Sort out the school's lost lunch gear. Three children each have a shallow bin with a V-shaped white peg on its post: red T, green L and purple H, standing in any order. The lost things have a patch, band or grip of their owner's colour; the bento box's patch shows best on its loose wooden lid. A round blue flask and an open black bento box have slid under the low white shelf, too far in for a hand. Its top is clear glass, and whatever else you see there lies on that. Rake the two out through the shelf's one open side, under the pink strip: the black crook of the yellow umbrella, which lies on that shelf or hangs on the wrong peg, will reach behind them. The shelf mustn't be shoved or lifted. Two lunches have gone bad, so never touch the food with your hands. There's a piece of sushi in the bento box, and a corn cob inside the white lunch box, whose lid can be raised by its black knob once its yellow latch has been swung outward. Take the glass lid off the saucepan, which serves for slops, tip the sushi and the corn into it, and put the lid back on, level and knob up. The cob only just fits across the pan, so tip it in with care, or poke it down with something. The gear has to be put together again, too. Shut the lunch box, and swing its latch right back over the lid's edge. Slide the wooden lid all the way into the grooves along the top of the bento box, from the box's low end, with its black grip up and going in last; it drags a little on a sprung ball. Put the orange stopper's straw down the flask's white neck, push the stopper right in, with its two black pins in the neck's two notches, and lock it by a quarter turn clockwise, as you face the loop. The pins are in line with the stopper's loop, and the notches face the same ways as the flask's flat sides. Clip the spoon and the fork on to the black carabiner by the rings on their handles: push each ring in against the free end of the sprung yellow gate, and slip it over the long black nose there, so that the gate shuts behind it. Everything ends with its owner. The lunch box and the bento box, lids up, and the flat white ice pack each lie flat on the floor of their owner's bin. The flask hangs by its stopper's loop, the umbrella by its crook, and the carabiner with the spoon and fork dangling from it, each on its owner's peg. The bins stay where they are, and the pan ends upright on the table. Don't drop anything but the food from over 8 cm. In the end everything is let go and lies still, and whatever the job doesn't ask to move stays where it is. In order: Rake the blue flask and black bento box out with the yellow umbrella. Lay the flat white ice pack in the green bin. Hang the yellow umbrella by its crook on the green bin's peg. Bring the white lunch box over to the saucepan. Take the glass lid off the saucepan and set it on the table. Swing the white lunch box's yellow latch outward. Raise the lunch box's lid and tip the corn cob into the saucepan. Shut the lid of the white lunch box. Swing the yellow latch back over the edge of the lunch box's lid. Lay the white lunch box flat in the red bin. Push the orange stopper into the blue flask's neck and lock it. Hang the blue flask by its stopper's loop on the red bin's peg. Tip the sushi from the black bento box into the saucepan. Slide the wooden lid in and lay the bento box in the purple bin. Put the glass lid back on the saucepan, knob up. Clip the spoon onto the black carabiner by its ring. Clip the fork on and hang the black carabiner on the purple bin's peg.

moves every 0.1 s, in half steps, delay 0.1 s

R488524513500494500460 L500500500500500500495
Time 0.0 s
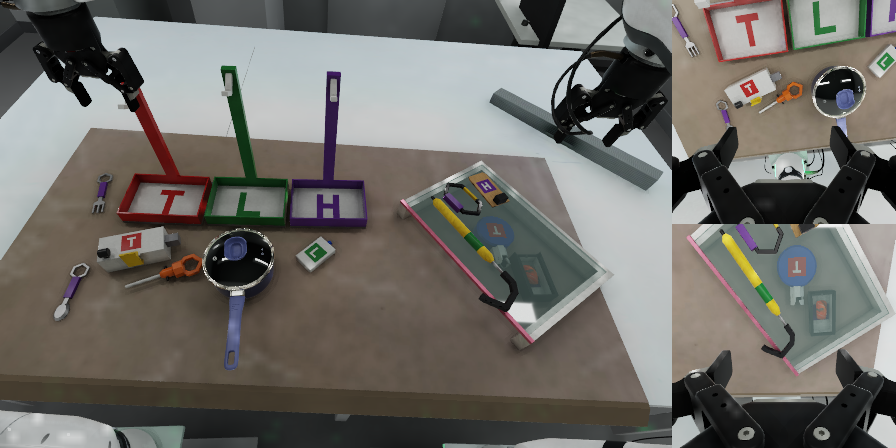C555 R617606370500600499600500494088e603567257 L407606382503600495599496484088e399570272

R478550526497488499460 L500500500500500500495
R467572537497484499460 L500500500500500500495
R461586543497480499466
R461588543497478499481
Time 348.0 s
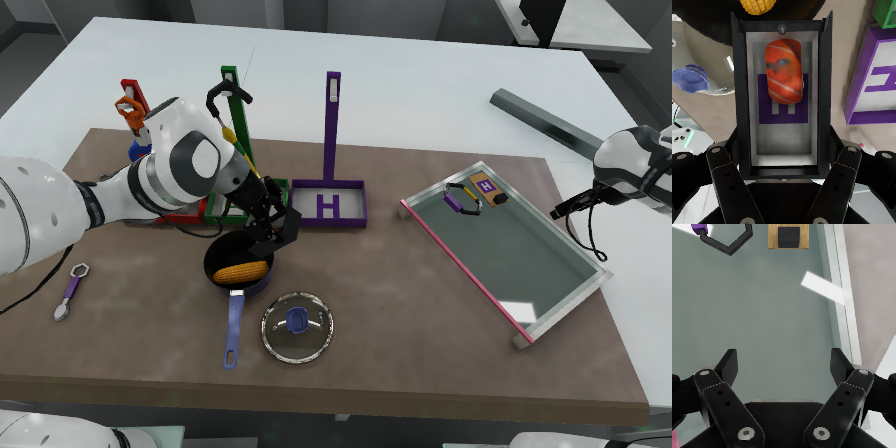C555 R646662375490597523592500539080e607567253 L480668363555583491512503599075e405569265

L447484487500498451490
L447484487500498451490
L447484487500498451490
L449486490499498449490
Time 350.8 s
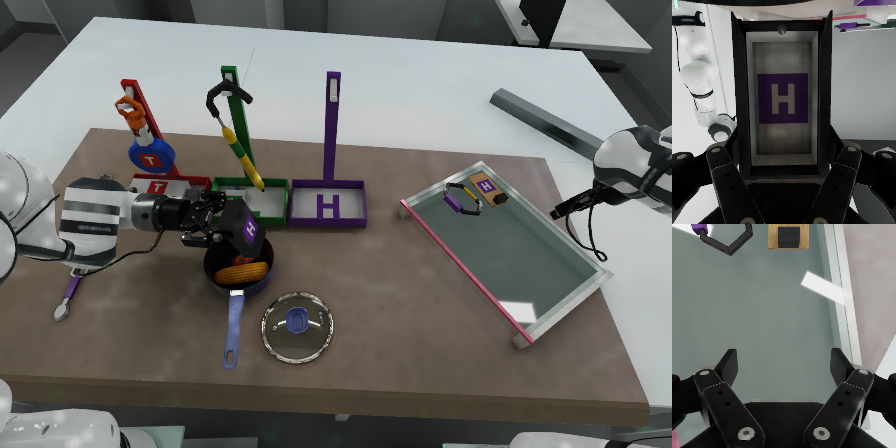C555 R646662375490597523592500539080e607567253 L456662364599495488512500599075e394578292

L502502495
L502500495
L502500495
L502500495
L503500497
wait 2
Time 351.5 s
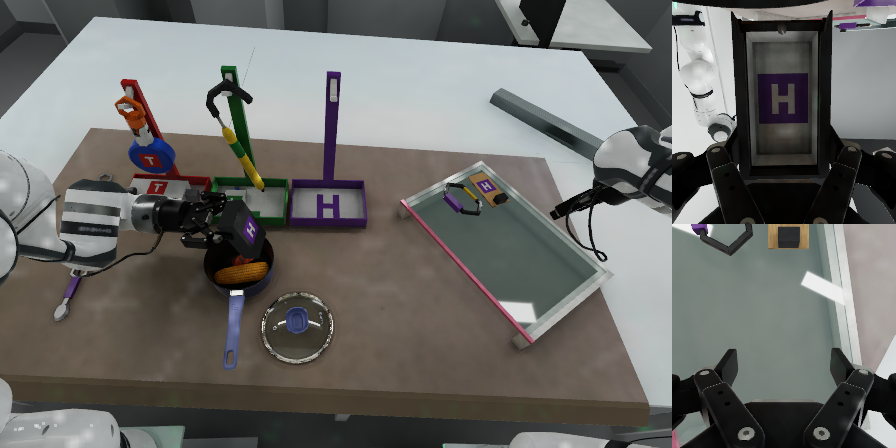C555 R646662375490597523592500539080e607567253 L456663364599494488512500599075e393578293

hold
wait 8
R491510525500500500476 L508494499503500512490
R480520553500500500476 L516490498503500523490
R474530575500500500477 L524486495504500531490
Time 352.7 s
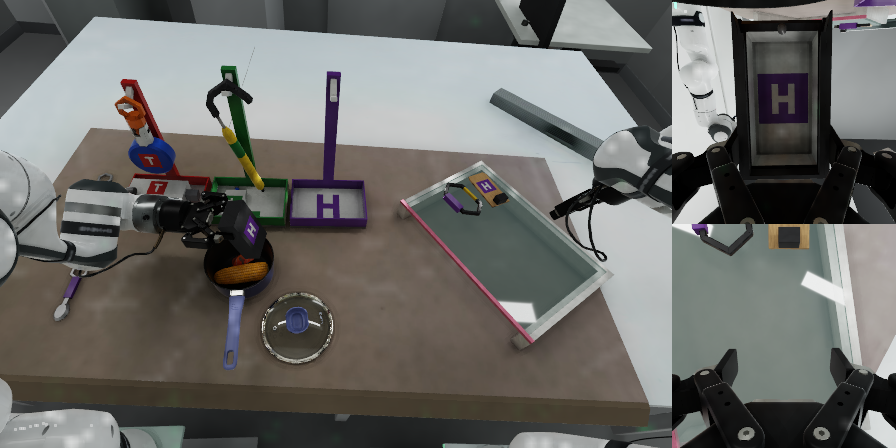C555 R645662375490597523592500539072e607567254 L457663364599496488512499599075e394577292

R471540595500502500491 L529482491502500538490
R471546606 L528482484501502540490
R473546605 L523484482499502541490
R474544607 L524488480501504545490
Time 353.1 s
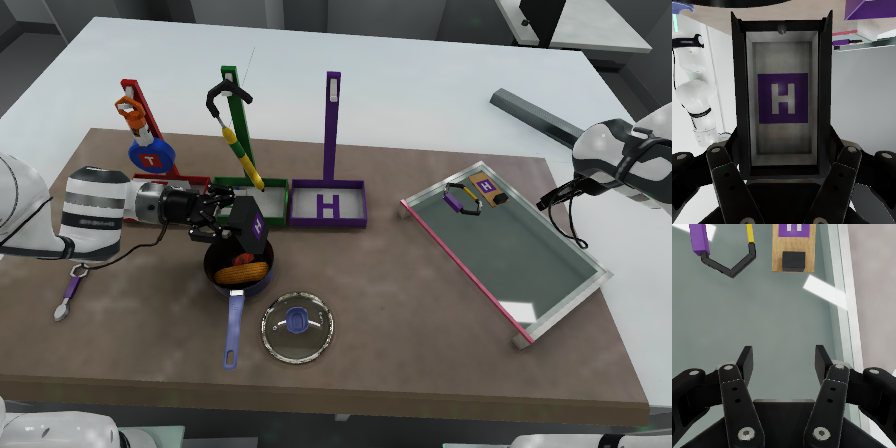C555 R640666386489597523591500541056e607569263 L462660365599511490511497599075e396574283

R474542607 L525490481503506546490
R480532590502506499500 L520494486503506540490
R481528581503506501500 L523494488512514536490
R483524571503506501500 L524498490518520534490
